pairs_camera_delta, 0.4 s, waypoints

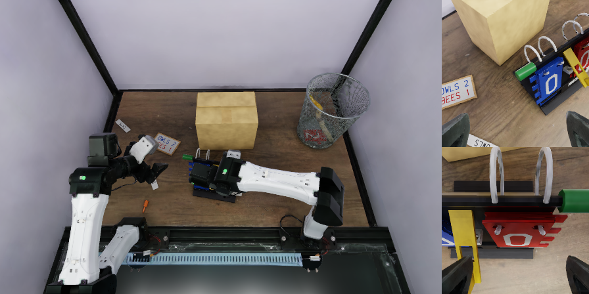R 29 107 849, 10 2 100, 98 16 -10, 77. L -205 37 780, 56 -15 82, 70 60 -37, 76. Camera 959, -1 -52 -86

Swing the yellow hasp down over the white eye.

R: position x=-30 y=+19 z=-21 rotation rx=-3.5 ry=-0.3 rz=+0.3 grip=-24 | L: position x=-17 y=+28 z=+28 rotation rx=-8.5 ry=-6.8 rz=-2.1 grip=+1
